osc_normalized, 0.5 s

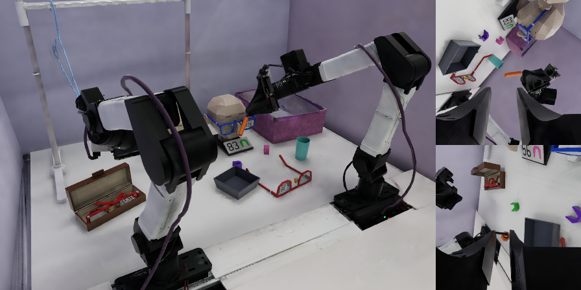R 331 -102 211, 42 83 -37, 19 -49 -85, 13. L 277 226 205, 56 -59 -57, 66 -10 75, 31. Camera -466 417 610, 78 -39 -49, -45 -89 1

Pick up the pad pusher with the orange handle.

[0.083, 0.367, 0.071, 0.440, 0.186, 0.276, 1.00, 0.070, -0.332, 0.045, -0.212, -0.448, -0.310, 0.31]
